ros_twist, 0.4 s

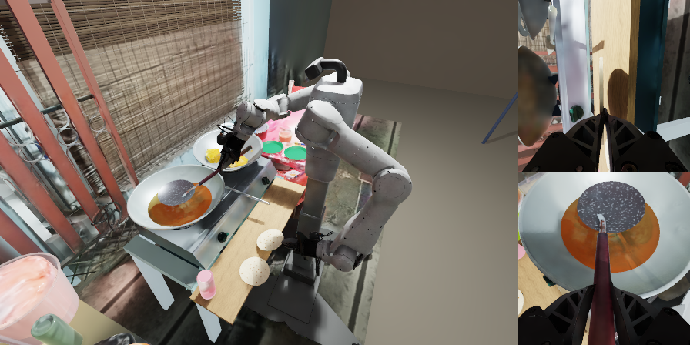R 353 266 501, 37 41 -83, 74 -67 -1, 20. L 38 329 255, 94 -5 -34, -34 2 -94, 3. Camera -119 907 1103, 33 -71 -62, -91 -42 0

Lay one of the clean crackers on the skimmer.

right_twist: {linear: {x: 0.000, y: 0.000, z: 0.000}, angular: {x: 0.00, y: 0.00, z: 0.00}}
right_gripper: {position: 0.000}
left_twist: {linear: {x: 0.007, y: 0.024, z: 0.005}, angular: {x: 0.01, y: 0.02, z: 0.02}}
left_gripper: {position: 0.000}
